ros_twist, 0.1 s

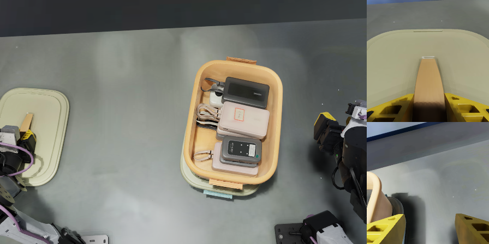R 237 -334 338, 84 -15 -51, -23 -97 -9, 48. L 350 498 30, 92 -15 -36, -15 -99 3, 26. Camera -13 27 1118, 32 -2 -95, -6 -100 0

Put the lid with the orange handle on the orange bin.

right_twist: {linear: {x: 0.000, y: 0.000, z: 0.000}, angular: {x: 0.00, y: 0.00, z: 0.00}}
right_gripper: {position: 0.049}
left_twist: {linear: {x: 0.022, y: -0.006, z: 0.123}, angular: {x: 0.10, y: -0.14, z: -0.07}}
left_gripper: {position: 0.000}
